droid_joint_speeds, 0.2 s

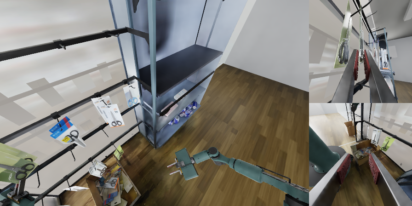R joints 146 -73 12 47 -50 55 -120, 444 -98 621, -23 85 -48, 96 26 0, 30. L joints -87 -73 88 -39 -5 -120 -23, 367 597 806, 72 -19 67, -28 -96 3, 7. Base. Camera 303 0 1383, 68 0 -73, 0 -100 0

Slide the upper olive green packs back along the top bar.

[0.00, 0.00, 0.00, 0.00, 0.00, 0.00, 0.00, 0.65, 0.01, 0.02, 0.01, 0.03, 0.02, -0.04, -0.01, 1.00, 0.000, 0.000, 0.00]
